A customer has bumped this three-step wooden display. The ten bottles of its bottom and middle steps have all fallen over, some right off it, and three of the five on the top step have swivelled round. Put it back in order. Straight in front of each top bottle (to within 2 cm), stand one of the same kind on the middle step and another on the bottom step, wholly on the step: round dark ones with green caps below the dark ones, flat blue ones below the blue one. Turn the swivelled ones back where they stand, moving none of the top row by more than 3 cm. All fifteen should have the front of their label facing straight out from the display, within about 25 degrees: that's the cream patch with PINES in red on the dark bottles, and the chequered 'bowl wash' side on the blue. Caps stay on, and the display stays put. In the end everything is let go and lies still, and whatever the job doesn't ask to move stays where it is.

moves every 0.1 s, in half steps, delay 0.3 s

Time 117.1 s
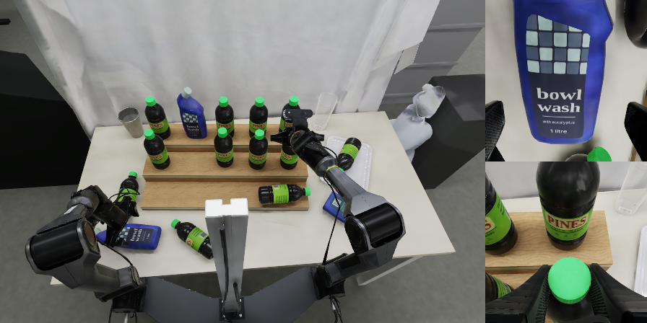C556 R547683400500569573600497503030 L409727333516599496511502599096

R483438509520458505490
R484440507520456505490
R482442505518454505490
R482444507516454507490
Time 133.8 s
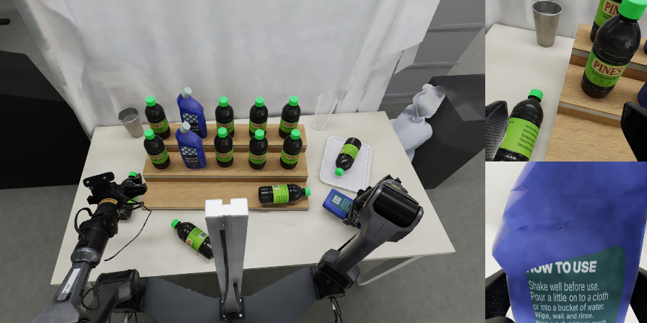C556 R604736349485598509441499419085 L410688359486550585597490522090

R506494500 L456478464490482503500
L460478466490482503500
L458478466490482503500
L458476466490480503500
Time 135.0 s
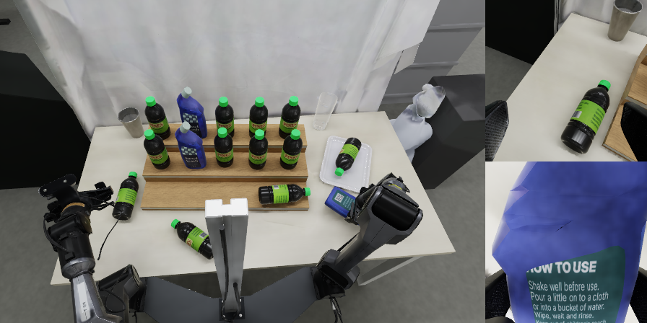C556 R605734350487599511441501419085 L390677343460560569586500550090

L487490487498494502500
L488492491
L496494496
L500494500
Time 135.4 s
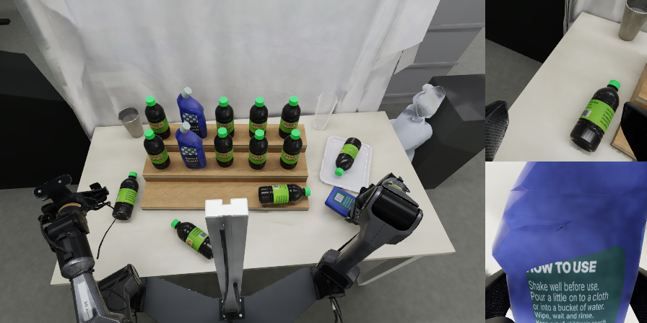C556 R605734350487599511441501419085 L387676340456561566584502555090

L502496502
L502496502
L500496502
hold
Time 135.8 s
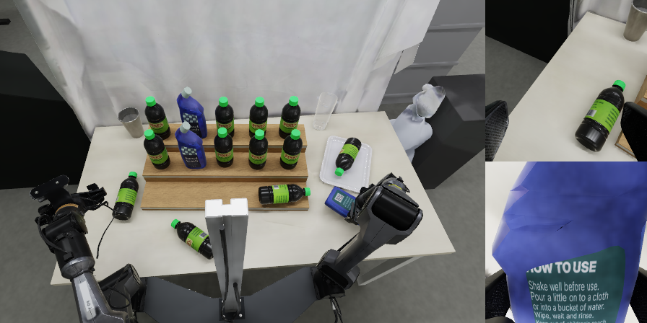C556 R605734350487599511441501419085 L386675340455561565583503555090

hold
hold
hold
hold
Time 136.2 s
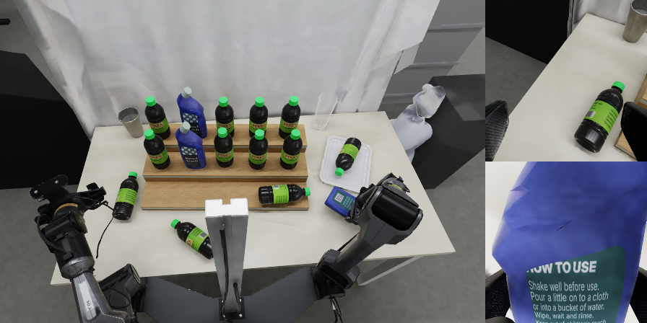C556 R605734350487599511441501419085 L386675340455561565583503555090

R498494502504496496490
R496488504506490492490
R490478507513484487490
R484474507515476483490
R473466511519468479490
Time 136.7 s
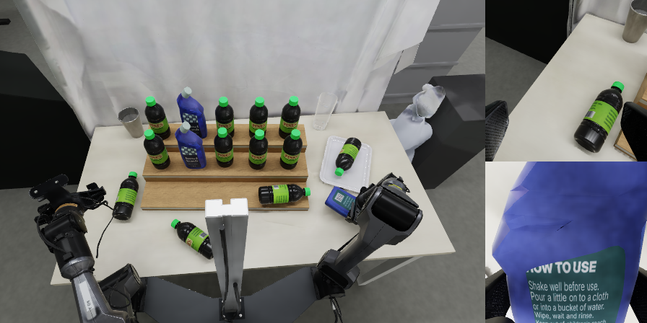C556 R605733350488599512441503419085 L386675340455561565583502555090

R467462514523464475490
R461460518525464473490
R459460520527464473490
R455460522527464475490
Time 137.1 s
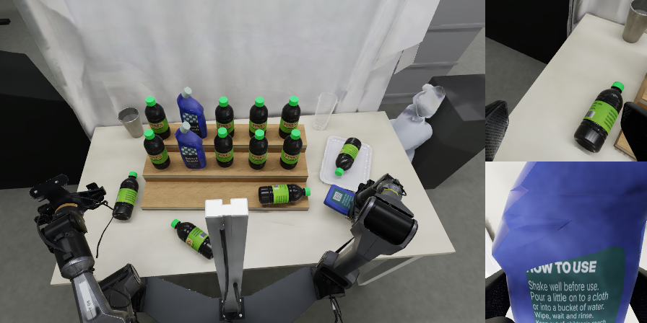C556 R602726352497598522454518413085 L386675340455561565583502555090

R453460523529462474490
R449458525529462476490
R446458527531462476490
R444458529533462476490
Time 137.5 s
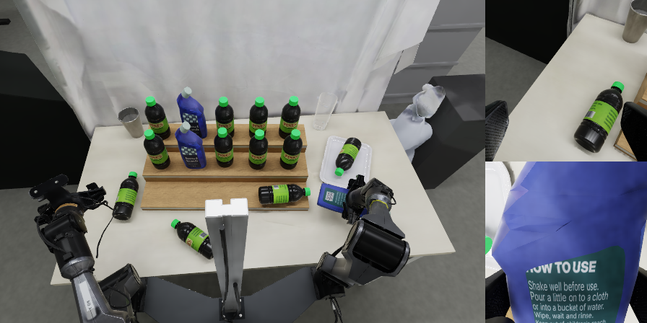C556 R595720353503594534472533410085 L386675340455561565583502555090

R444458531533462476490
R442458531535462478490
R440456533537462480490
R438454533539460480490
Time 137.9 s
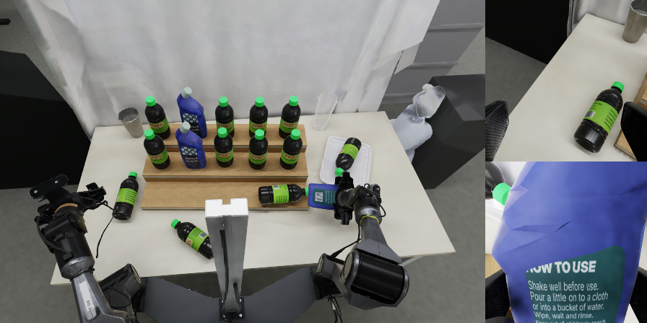C556 R584714356504587550499550413085 L386675340455561565583502555090

R436454533539460482490
R434452532541460482490
R432450534543462484490
R428450534543462486490
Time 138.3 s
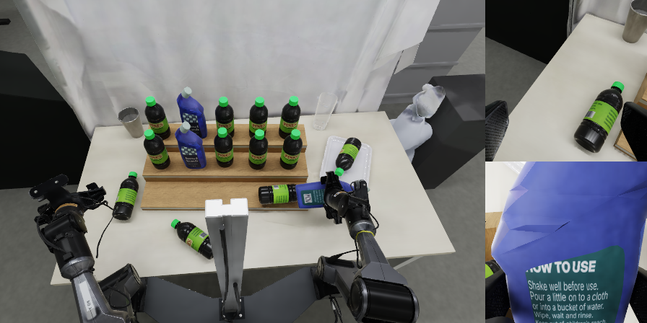C556 R573709358498578563522562424085 L386675340455561565583502555090

R426446534545460486490
R422444532547462489490
R420442530547460491490
R416440527549460491490
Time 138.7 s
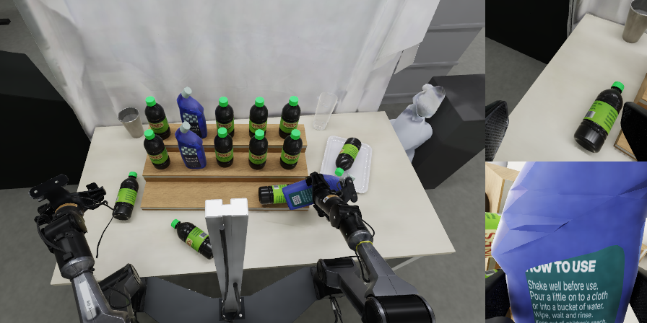C556 R561706360488568573541570442085 L386675340455561565583502555090

R412438527549460491490
R408440525548460493490
R407442523548462493490
R405444519546464495490
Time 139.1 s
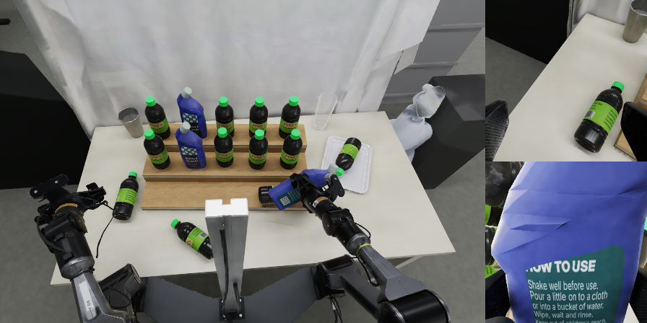C556 R549701361473555579555576466085 L386675340455561565583502555090

R407446519546464497490
R407446517546466499490
R403448515546464499490
R397448512546464499490
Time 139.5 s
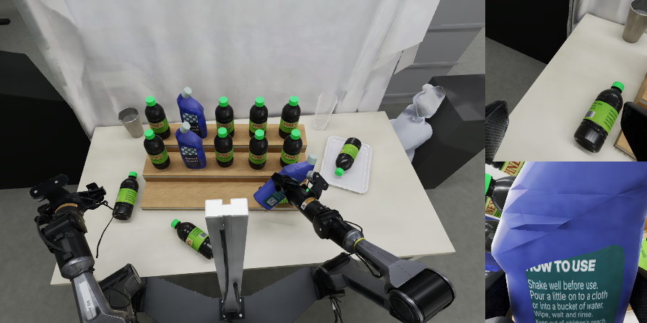C556 R536698362459545580564576490085 L386675340455561565583502555090

R397448512546464499490
R395446512548464499490
R393444512550464501490
R393446510550464503490
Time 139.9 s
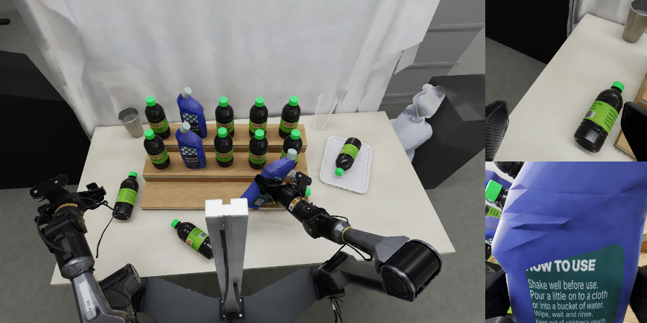C556 R520697363445535576567572516085 L386675340455561565583502555090

R393448508548462503490
R394450506548462503490
R394452502548462505490
R394456500548462505490
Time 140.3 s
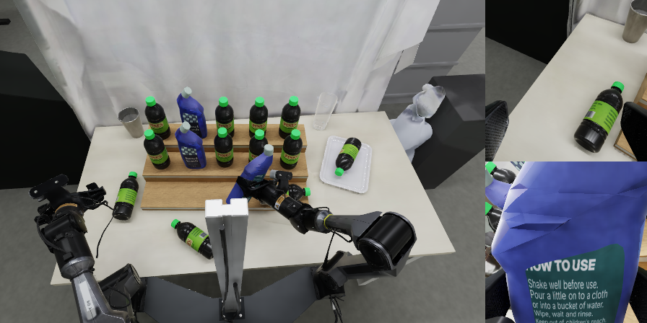C556 R507697364434528570566565537085 L386675340455561565583502555090

R396458500548462505490
R396460500548462507490
R396460498548462507490
R398464498548462507490
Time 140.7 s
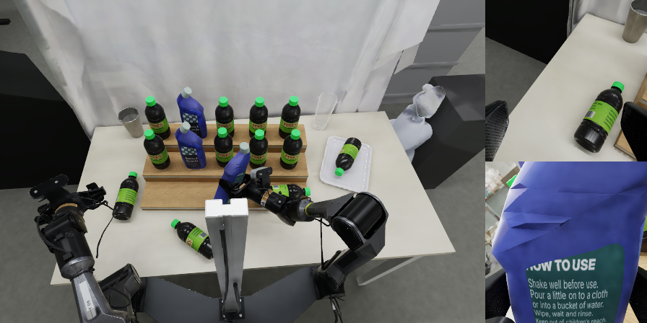C556 R492697365422521559560553560085 L386675340455561565583502555090

R400466497548460507490
R402470497548460507490
R406472497548458507490
R414478501546458506490
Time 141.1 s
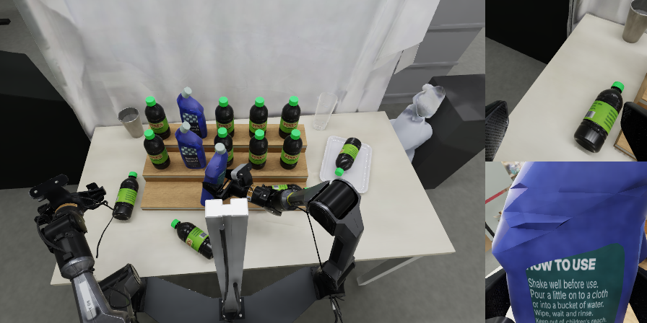C556 R477699367413516546549537579085 L386675340455561565583502555090

R422482504546460508490
R439482509542464510490
R453480513537470512490
R471482508527480514490
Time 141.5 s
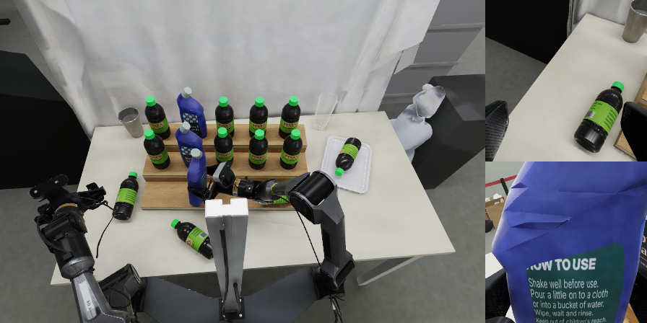C556 R461704368404515526528515595085 L386675340455561565583502555090

R482486503517488517490
R490490495509492517490
R492490494507494514490
R492486496505496514490
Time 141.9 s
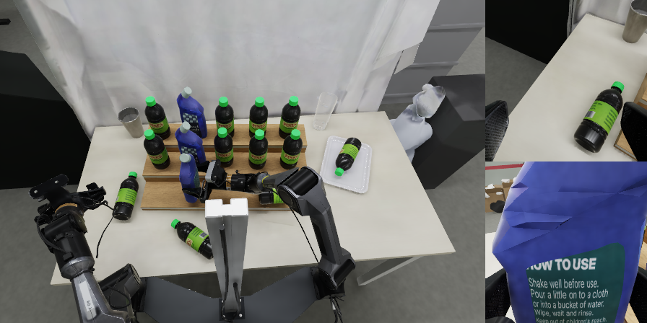C556 R457709371403515517518503598085 L386675340455561565583502555090

R492470496507496516490
R494476496503496512490
R494482498503496510490
R496488498501498510490
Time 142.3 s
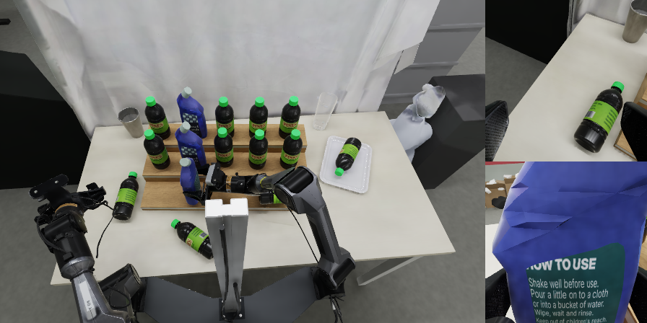C556 R456714371403516516516502599085 L386675340455561565583502555090

R496492498502498508490
R498498498500498506490
R498504498500498504490
R498504498
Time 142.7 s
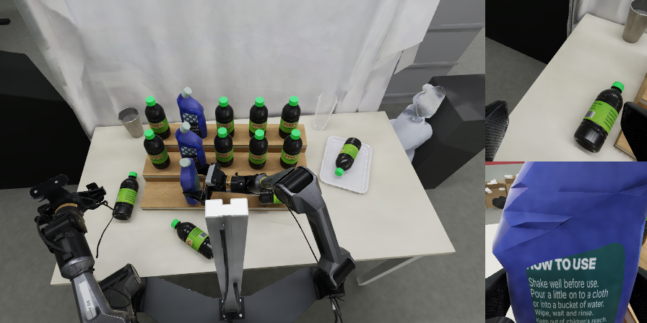C556 R456714371402516515516501599085 L386675340455561565583502555090

hold
hold
hold
hold
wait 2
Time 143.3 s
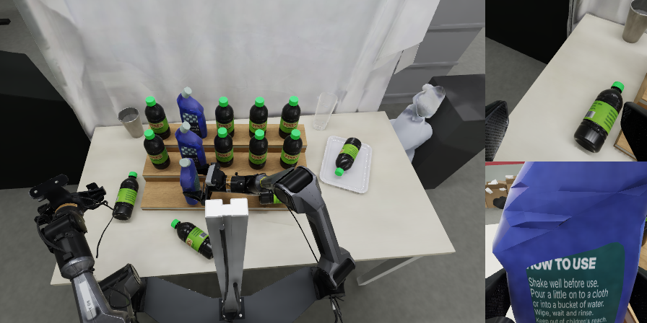C556 R456714371402515515515501599085 L386675340455561565583502555090

hold
hold
hold
R500502500498502500515
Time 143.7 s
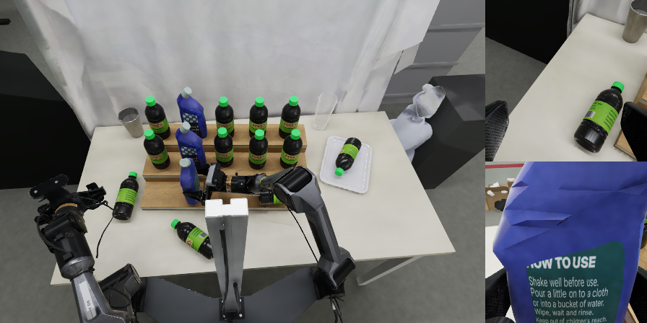C556 R456714371402514515515501599085 L386675340455561565583502555090

R500502500498502500515
R500502502498502498512
R500506498
R500506496
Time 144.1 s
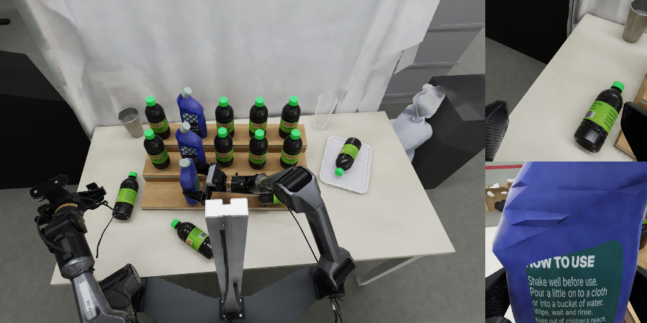C556 R456713371402512515516502599097 L386675340455561565583502555090

R500506496
R500506496
R508502492
R517498487500496500500
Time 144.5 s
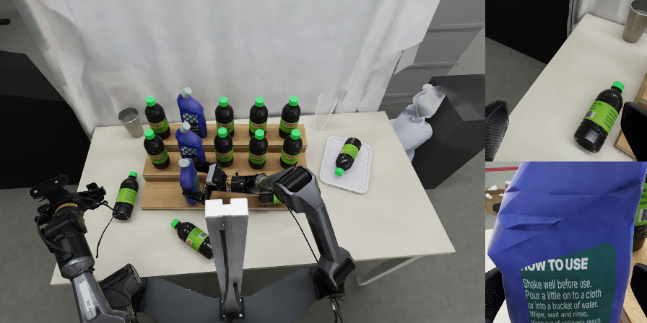C556 R456714371402513516516502599098 L386675340455561565583502555090

R535496484
R549492483
R563492491498504492500
R570492500497512482500
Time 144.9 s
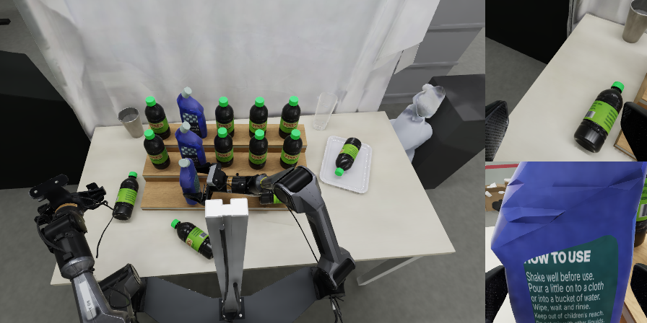C556 R457714370402514516516502599098 L386675340455561565583502555090

R556478497496518470490
R543468490494524462490
R525456487494528460487
R513450483494530460492
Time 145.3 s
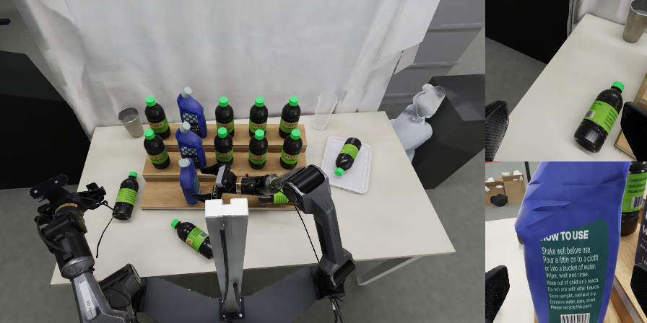C556 R466712369404520518519503598096 L386675340455561565583502555090

R503448490496534462489
R498448498498538464492
R492444502502540468489
R490442501504542470493
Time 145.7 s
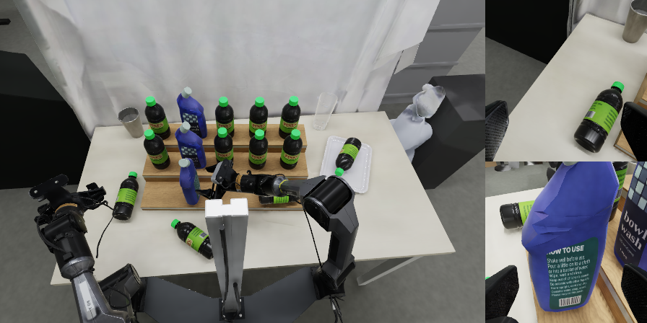C556 R470703366416544533535497593079 L386675340455561565583502555090

R488444497506542472490
R488444497509542474493
R488444497513542475500
R486446495515540475500
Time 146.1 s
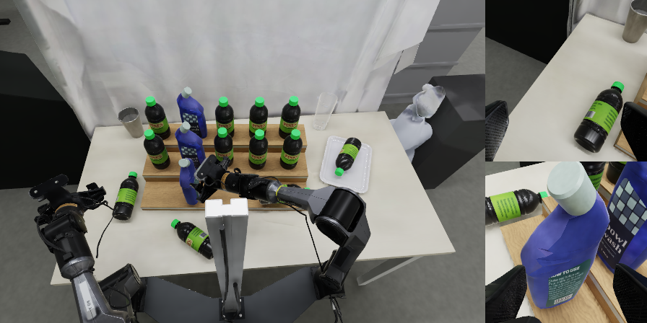C556 R467695366432555548551488585068 L386675340455561565583502555090

R484456491515540475500
R485460489515542477500
R489466489517542477500
R490468491519542479500
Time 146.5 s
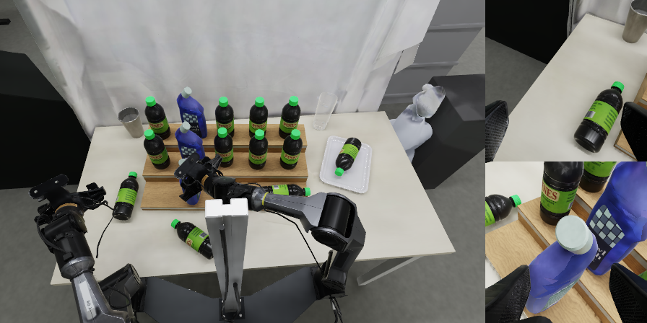C556 R462684364454559567567473569063 L386675340455561565583502555090

R498480498515530485500
R506492502509516490500
R508498506504508494500
R504498506
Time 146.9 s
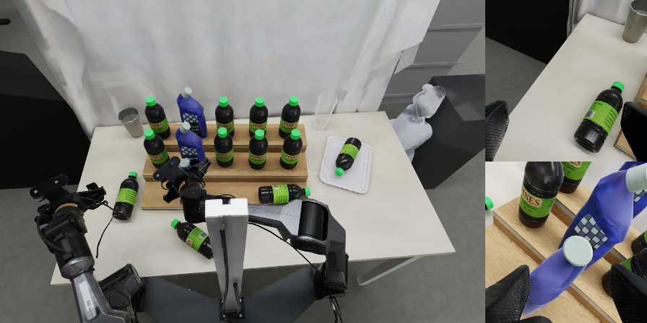C556 R459679362473557578575462554063 L386675340455561565583502555090

R502496506
R504498506
R502498504
hold
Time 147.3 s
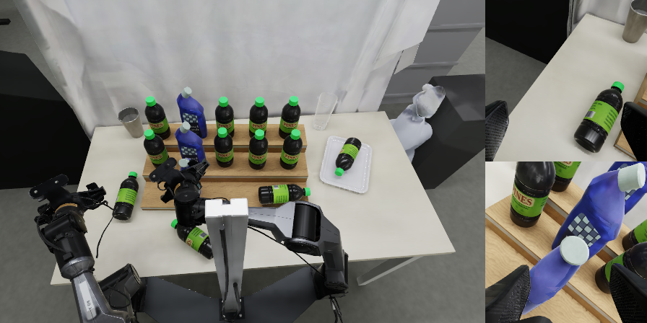C556 R459679362478556580577459549063 L386675340455561565583502555090

hold
hold
hold
hold
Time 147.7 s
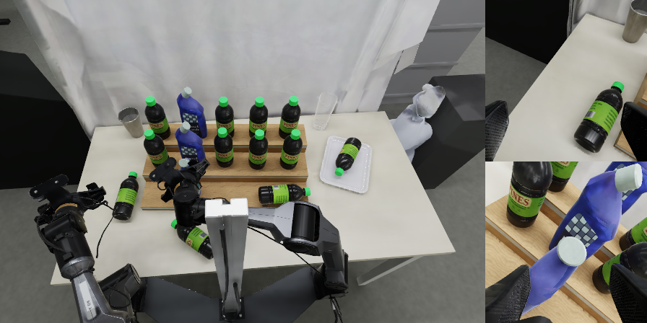C556 R459678362479555581577458549063 L386675340455561565583502555090

R498504506
R495506512500502500500
R493514526500506500500
R490520538500508502500
R493526548500508500500
R495526552
R497522546
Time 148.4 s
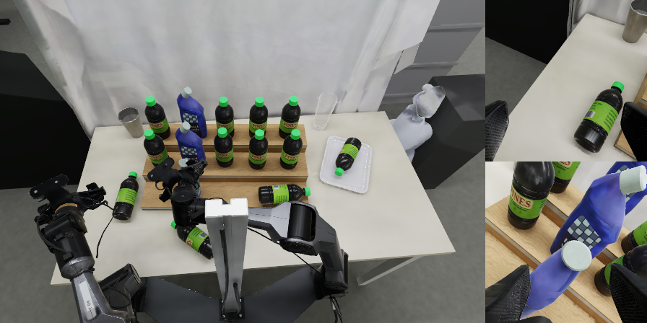C556 R457680364480555581577458548063 L386675340455561565583502555090

R496518538
R497510524
R497504514
R498498508
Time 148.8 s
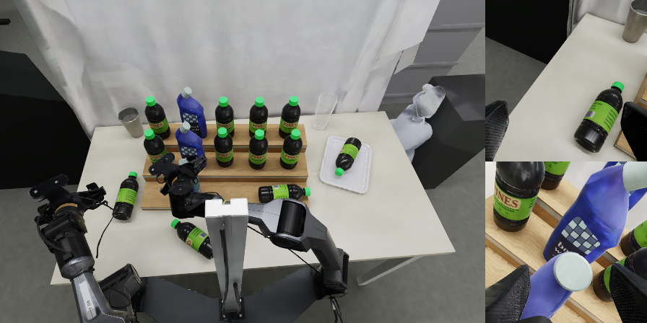C556 R457685371484556582578457545063 L386675340455561565583502555090

R498498506
R498498506500500502460
R498500506500500502460
R500500506500500502460
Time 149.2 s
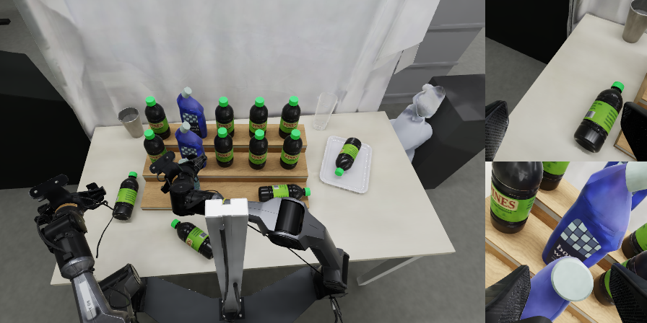C556 R457685372484555582578457545063 L386675340455561565583502555090

R500500504500500502476
R500502502500500502478
R500502502500500500478
R500502502500500500478
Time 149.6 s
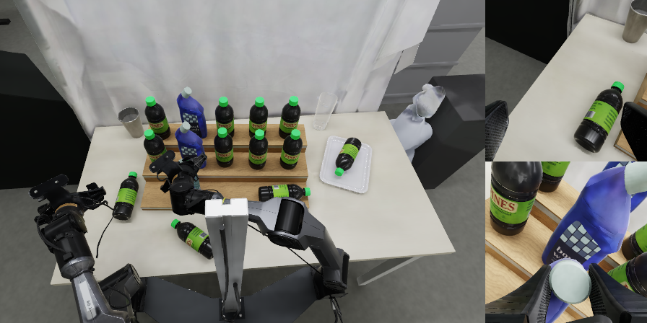C556 R457685373484555582579457545028 L386675340455561565583502555090

R496490500502492502490
R492478500504486504490
R488456499508474506490
R486434497511466511490
R482428493511458513490
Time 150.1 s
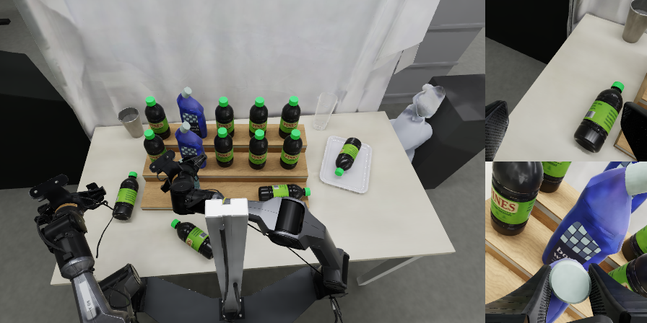C556 R457685373482555581578457546028 L386675340455561565583502555090

R481420489513452515490
R481420485513448513490
R485424483511446513490
R487426483511448513490
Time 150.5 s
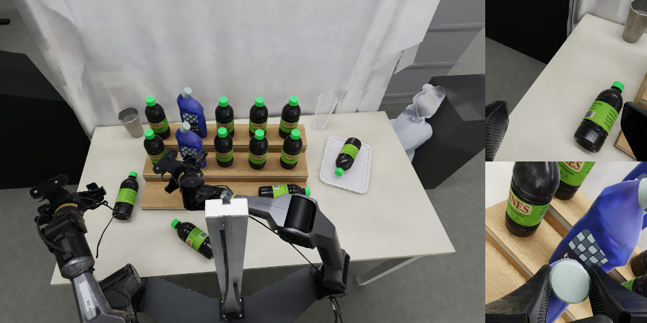C556 R455685373465555576567458561028 L386675340455561565583502555090

R485428481511448515490
R487424485513452517490
R487418489515454519490
R488414493515462519490
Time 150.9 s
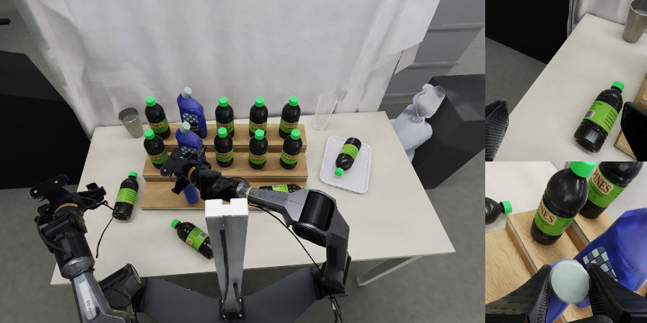C556 R455683372448555566550458575028 L386675340455561565583502555090

R490410497515468519490
R492412498515474521490
R492412500515476521490
R490414497515474519490
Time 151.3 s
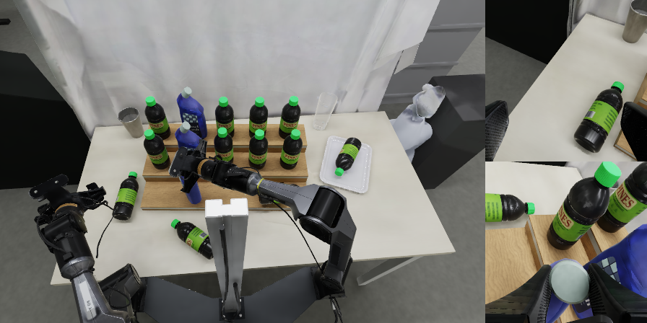C556 R455684372435556552532458585028 L386675340455561565583502555090

R490416495513472519490
R488422491513466517490
R487424489511460515490
R485424489509456515490
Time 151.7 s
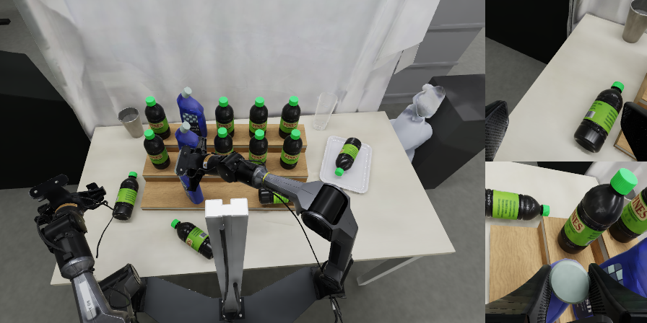C556 R456685371427556539516458589028 L386675340455561565583502555090

R487428489509454515490
R487432485507452516490
R487432483507450516490
R487432483507454516490
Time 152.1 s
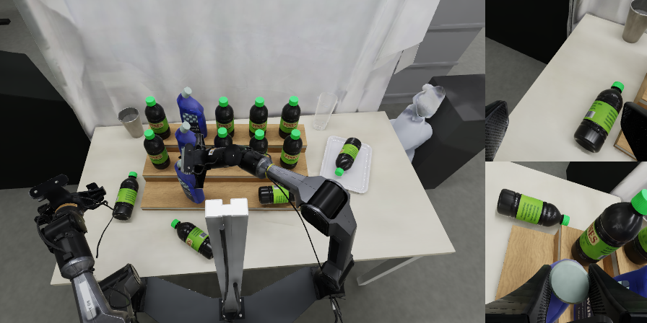C556 R456684370420556521494458591028 L386675340455561565583502555090

R487430485505458516490
R487428487505468516490
R487428487505474516490
R489440485503482514490
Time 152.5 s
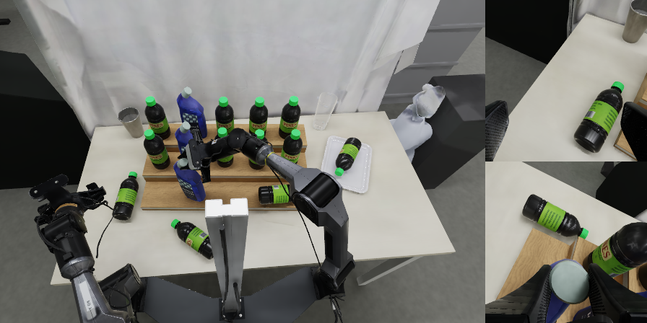C556 R456684370417556500472458586028 L386675340455561565583502555090

R489454483503488512490
R491466483501492510490
R491470485501494510490
R491474485502494508490
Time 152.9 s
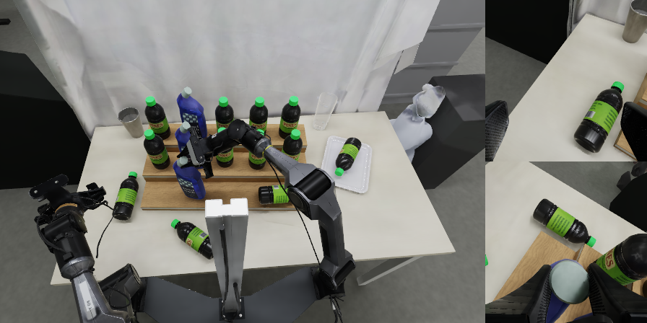C556 R456684371418556493465459584028 L386675340455561565583502555090

R493480486500496508490
R491480485500496508490
R493484486500496506490
R493490486500496504490
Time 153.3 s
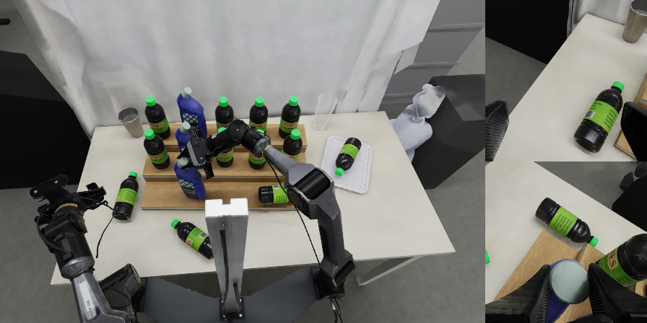C556 R456685371418556492463458583028 L386675340455561565583502555090

R493496486498496504490
R493502486498496504490
R493504486
R493502486
R493502488
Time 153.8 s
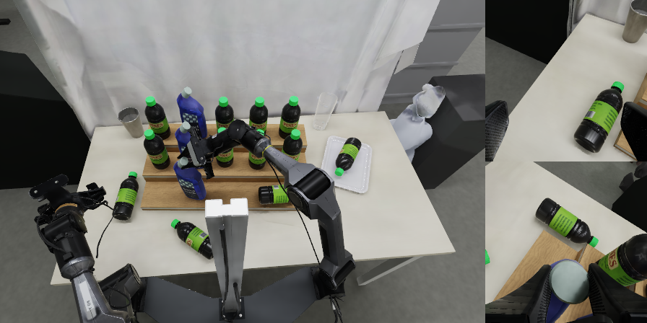C556 R456685371418556492463458583028 L386675340455561565583502555090

R493502488498496502535
R493502488498496502535
R493502490498496502527
R493498490496496502507
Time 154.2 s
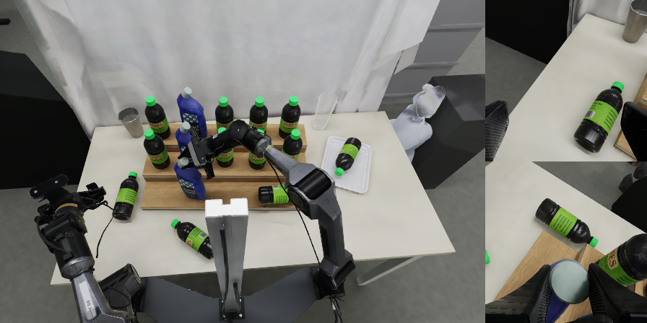C556 R456685371417556492464458583035 L386675340455561565583502555090

R495496490
R496496492
R496494494
R498494496
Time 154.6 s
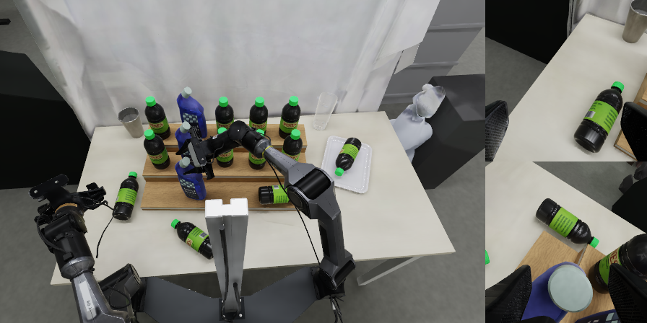C556 R456686370417555491463458583061 L386675340455561565583502555090

R498496496
hold
hold
hold
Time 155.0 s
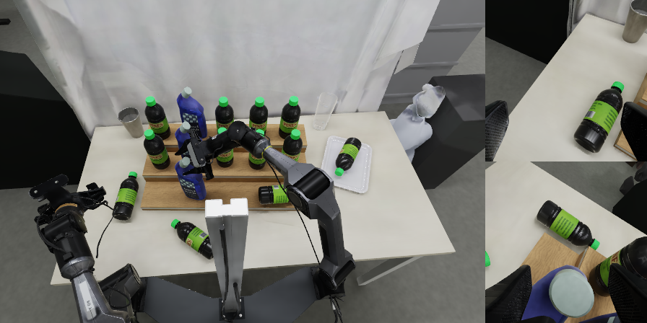C556 R456685370417555490463458583061 L386675340455561565583502555090

hold
R508494498 L506508496496498494500
R514490495498498498500 L512516495495498488500
R530480500496500500500 L527530491489498477500
R546468508496504500500 L539540490484500471500
R549472513488518497500 L555548491480500463500
